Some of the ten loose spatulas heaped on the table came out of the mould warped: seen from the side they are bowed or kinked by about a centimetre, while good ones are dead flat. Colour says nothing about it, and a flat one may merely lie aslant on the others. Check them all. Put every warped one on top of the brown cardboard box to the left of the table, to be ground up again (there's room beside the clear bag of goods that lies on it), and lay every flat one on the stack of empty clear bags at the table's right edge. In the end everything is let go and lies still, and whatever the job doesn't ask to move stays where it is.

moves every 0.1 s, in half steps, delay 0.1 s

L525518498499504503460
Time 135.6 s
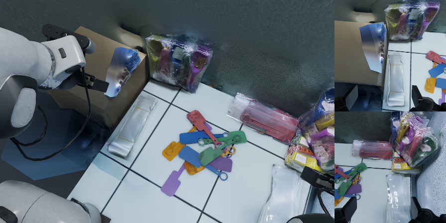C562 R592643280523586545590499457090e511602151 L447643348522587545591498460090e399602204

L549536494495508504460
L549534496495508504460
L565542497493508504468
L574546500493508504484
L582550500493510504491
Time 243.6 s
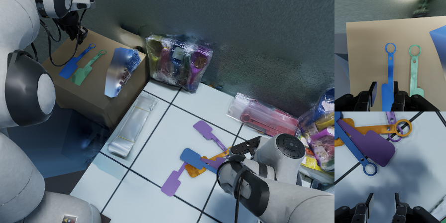C562 R566726297497600499589503545038e545576220 L408679422490599510586514451032e424584299

R420530550501442496500
R419532555501444496500
R422532558501444496500
R443530551499460498500
R450532546499464498500
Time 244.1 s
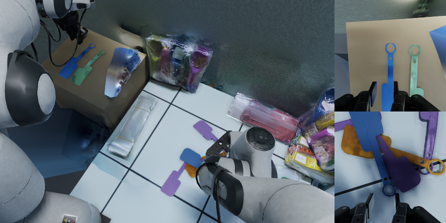C562 R551727304499600500569501573038e543576224 L408679422490599510586514451032e424584299

R455532543499466498500
R457532542499468498500
R458530537499472498500
R462530536499478498500
R467528532499484498500
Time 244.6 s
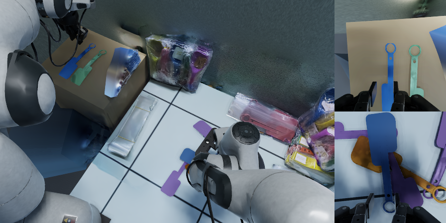C562 R546729307499600500557501582038e542577228 L408679422490599510586514451032e424584299

R470528531499488498500
R472528529499488498500
R472528529499488498500
R472528529499490498500
R473526526499492498500
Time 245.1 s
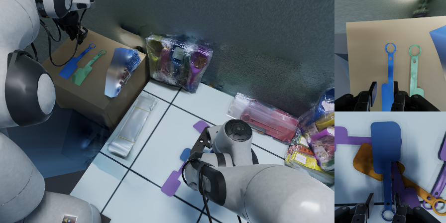C562 R543730309499600500552500585038e542578230 L408679422490599510586514451032e424584299

R479526524499494498500
R482524521
R486522520
R487522519
R487522519
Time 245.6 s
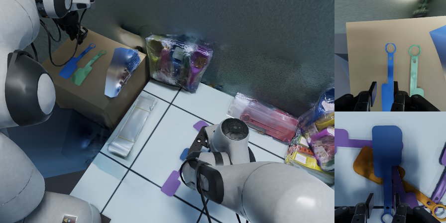C562 R542731310499600500551500586038e542579232 L408679422490599510586514451032e424584299

R487522519
R486520515
R489518510
R494510506
hold
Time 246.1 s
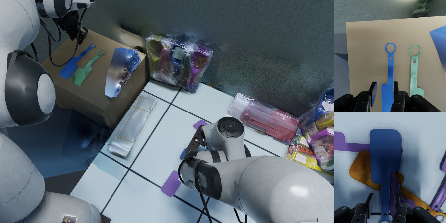C562 R540734312500600500550500587038e542580235 L408679422490599510586514451032e424584299

R502496499
R503492497
R503492497
R503492495
R503492495
R503492495
R503492495
R503492495
R503494495
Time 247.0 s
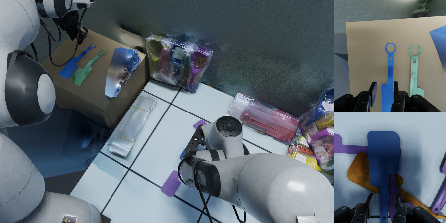C562 R540734313500600500550500587038e542580236 L408679422490599510586514451032e424584299

R503494495
R502498493
R501500491
R501500491
R502500493
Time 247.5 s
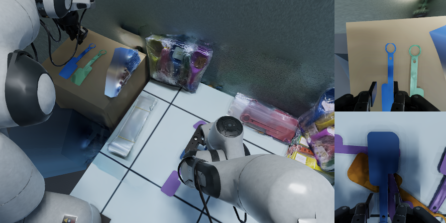C562 R540733313500600500550500587038e542580235 L408679422490599510586514451032e424584299

R501500497
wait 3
R501506502
R501512504
R501514504
R501520504
R502526506
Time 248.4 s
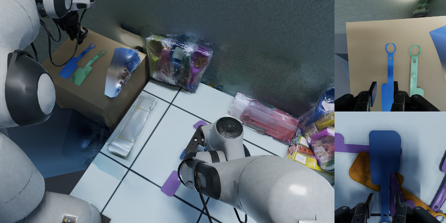C562 R540733312500600500550500587038e542580235 L408679422490599510586514451032e424584299

R502528506
R501532508
R501534510
R499534511
R500534513
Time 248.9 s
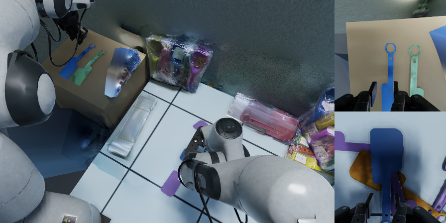C562 R540734311500600499550501587038e542580236 L408679422490599510586514451032e424584299

R501534515
R501534515
R501534515
R499534515
R499534515
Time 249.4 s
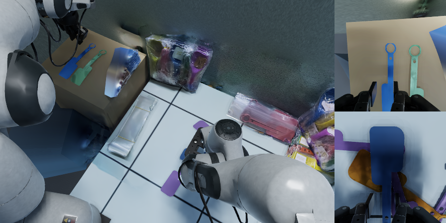C562 R540736311500600499550501587038e542581237 L408679422490599510586514451032e424584299

R499534515
R499534515
R499532515
R499532517
R499534517
